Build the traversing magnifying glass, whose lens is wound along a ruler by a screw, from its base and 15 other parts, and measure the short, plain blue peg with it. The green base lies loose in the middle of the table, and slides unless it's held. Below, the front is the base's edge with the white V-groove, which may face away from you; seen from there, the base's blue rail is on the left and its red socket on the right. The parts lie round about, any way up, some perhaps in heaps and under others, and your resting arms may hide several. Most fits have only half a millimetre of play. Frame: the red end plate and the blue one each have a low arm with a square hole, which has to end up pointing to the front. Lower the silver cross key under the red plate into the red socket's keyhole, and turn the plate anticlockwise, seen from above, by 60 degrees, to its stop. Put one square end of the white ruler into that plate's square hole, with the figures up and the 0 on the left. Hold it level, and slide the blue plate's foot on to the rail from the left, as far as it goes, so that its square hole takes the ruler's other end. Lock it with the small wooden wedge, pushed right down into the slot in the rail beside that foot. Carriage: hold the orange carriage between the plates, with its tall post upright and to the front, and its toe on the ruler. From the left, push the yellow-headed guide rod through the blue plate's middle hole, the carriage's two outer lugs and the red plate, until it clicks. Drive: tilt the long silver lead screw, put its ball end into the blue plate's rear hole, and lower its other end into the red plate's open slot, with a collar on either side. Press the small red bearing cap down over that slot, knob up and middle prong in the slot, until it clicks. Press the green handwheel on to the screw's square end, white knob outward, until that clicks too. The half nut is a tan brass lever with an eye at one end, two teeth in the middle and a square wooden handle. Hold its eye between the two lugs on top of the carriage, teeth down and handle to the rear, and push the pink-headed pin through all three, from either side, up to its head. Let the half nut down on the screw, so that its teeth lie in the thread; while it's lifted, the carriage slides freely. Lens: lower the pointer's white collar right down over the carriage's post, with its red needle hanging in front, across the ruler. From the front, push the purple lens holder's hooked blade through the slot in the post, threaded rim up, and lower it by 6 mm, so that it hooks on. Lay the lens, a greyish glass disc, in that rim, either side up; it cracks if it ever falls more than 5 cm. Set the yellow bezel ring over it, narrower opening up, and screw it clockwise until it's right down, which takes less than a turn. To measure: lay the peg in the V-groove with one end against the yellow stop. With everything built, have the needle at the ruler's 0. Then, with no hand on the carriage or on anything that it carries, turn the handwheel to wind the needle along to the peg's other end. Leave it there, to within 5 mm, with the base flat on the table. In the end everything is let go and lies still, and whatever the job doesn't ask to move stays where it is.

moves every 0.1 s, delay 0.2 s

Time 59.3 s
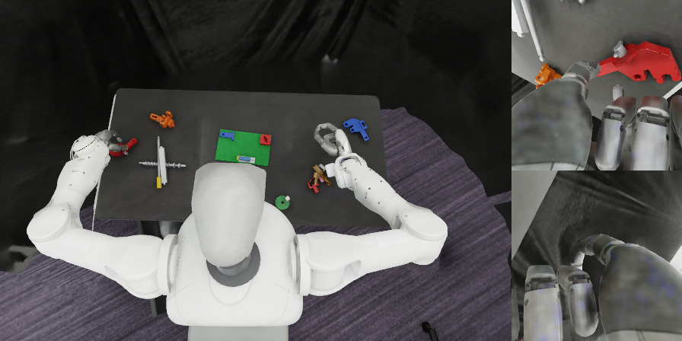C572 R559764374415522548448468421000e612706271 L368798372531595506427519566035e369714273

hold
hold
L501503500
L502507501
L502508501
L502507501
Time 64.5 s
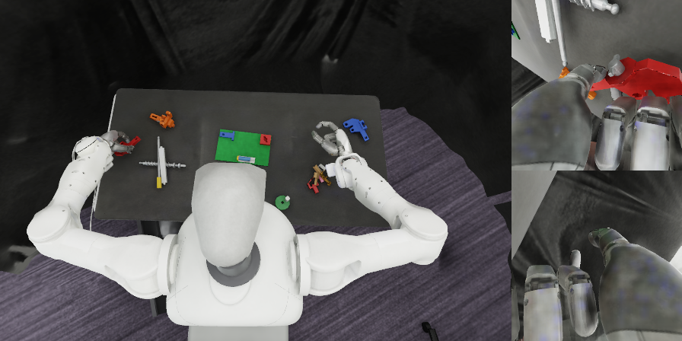C572 R559764374415522548447467422027e612706271 L378797371545589505433530568017e369714273

L512493497501501493490
L512493497500501493490
L509495498500501495490
L509494498500502495490
L511493498500502493490
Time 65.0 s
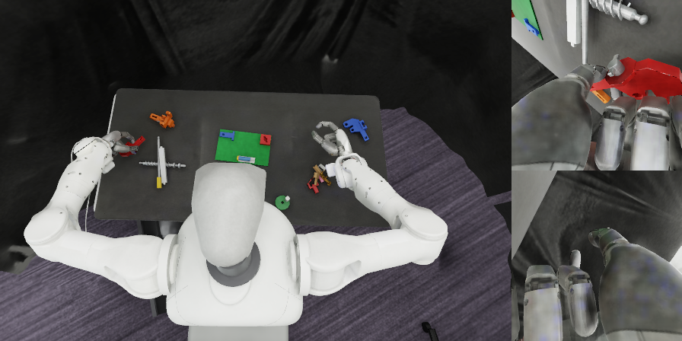C572 R559764374415522548447467422027e612706271 L384793369556583504439538570017e368713271

L512493498501501493490
L512493498501501493490
L511493498500501493490
L509494498500501495490
L510494498501501495490
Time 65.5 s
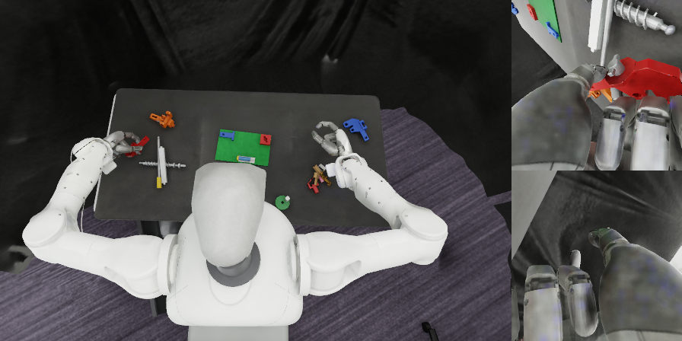C572 R559764374415522548447467422027e612706271 L390790368566575502446545571017e368713270

L511494497500501493490
L512493497500502493490
L512493498501502493490
L512493498501501493490
L509494498500501495490
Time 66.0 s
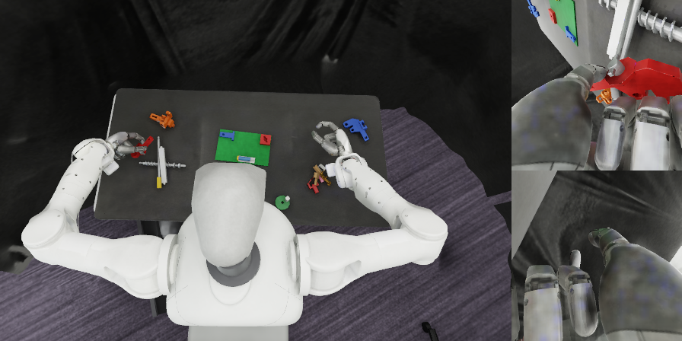C572 R559764374415522548447467422027e612706271 L396787366574567501453551572017e367712269

L509494498500501495490
L512493498500501493490
L512493497500501493490
L512493497501501493490
L512493497501502493490
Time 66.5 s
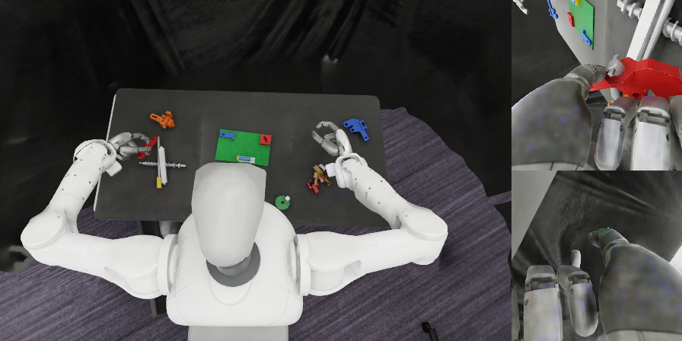C572 R559764374415522548447467422027e612706271 L402783365581558499461556573017e367712269

L509495498500502495490
L510494499500501494490
L512493498500501493490
L512493497500501493490
L512493498501501493490
